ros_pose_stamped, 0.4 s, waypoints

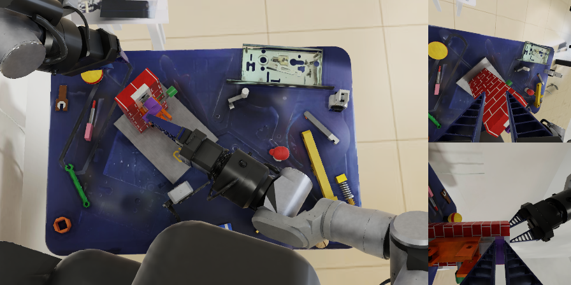R 318 171 212, 23 97 0, 0 0 100, 14. L 399 260 237, 30 -32 -90, 40 -81 42, 34. Camera 138 -1 1166, 18 5 -98, 28 -96 0
right_pose: {position: {x: 0.3177, y: 0.1713, z: 0.2124}, orientation: {x: 0.079, y: 0.702, z: 0.703, w: 0.082}}
right_gripper: {position: 0.0138}
left_pose: {position: {x: 0.3990, y: 0.2600, z: 0.2367}, orientation: {x: 0.946, y: 0.234, z: 0.110, w: 0.196}}
left_gripper: {position: 0.0339}

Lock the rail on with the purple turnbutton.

right_pose: {position: {x: 0.3218, y: 0.1787, z: 0.2124}, orientation: {x: 0.083, y: 0.704, z: 0.700, w: 0.086}}
right_gripper: {position: 0.0000}
left_pose: {position: {x: 0.3994, y: 0.2601, z: 0.2376}, orientation: {x: 0.946, y: 0.236, z: 0.105, w: 0.197}}
left_gripper: {position: 0.0347}
